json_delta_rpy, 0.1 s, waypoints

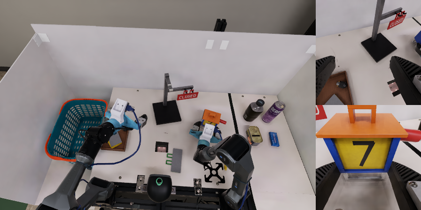R 360 -217 45, 89 -27 -36, -29 -96 0, 80. L 305 175 232, 75 -36 -55, -39 -92 7, 96. Camera -142 44 952, 57 2 -82, 6 -100 1

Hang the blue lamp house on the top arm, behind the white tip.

{"right": {"position": {"x": -3.0, "y": -4.0, "z": 27.3}, "rotation": {"roll": -5.2, "pitch": 2.8, "yaw": 1.0}, "grip": 0.41}, "left": {"position": {"x": 0.5, "y": -0.1, "z": -0.4}, "rotation": {"roll": -0.3, "pitch": -0.5, "yaw": -0.5}}}
